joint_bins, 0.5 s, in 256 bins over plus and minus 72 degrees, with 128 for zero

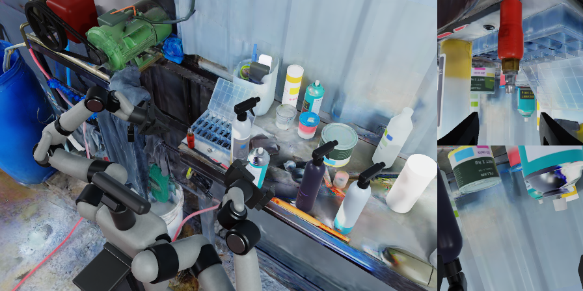R joints 31 82 126 -128 24 -47 -87, 275 -249 213, 93 1 -38, 11 95 29, 89. L joints -1 82 73 -141 -39 -73 -7, 332 149 124, 58 -59 -56, 71 71 -1, 39. Camera -299 -523 1053, 54 38 -75, 58 -81 0

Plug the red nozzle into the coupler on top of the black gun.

128 128 128 128 128 128 128 253 127 152 110 124 120 159 132 112
